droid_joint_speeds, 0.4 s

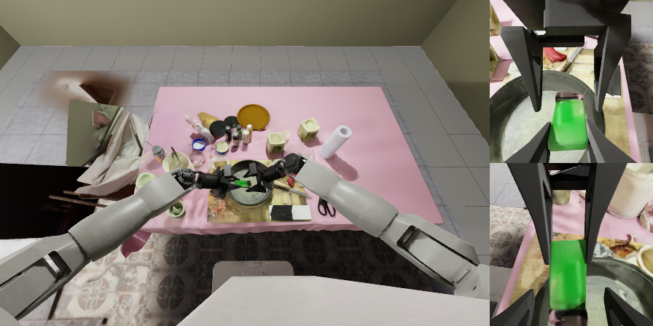R joints -24 -32 57 83 -10 -6 53, 458 45 176, -12 81 -57, 99 14 -1, 59. L joints 19 49 -57 -92 26 -1 39, 452 85 191, 12 -86 -49, -99 -14 0, 29. Torso joints -130. Base. Head 0 62. Camera 157 62 930, 46 -1 -89, -1 -100 1

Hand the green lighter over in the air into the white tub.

[0.01, -0.08, -0.04, 0.09, -0.05, 0.00, 0.04, 0.33, 0.00, 0.07, 0.01, -0.04, 0.04, -0.01, 0.04, 1.00, 0.000, 0.000, 0.000, 0.000, 0.00, 0.00]
